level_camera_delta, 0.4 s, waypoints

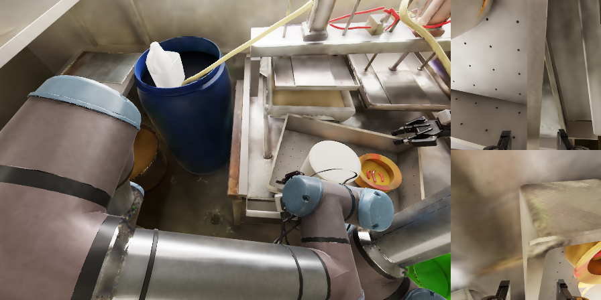R 610 627 403, -72 68 14, -36 -19 -91, 47. L 136 626 206, -38 82 41, -35 29 -89, 46. Camera 703, -6 86 51, 100 7 0

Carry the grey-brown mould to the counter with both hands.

R497533494500500500485 L502533510500499500485
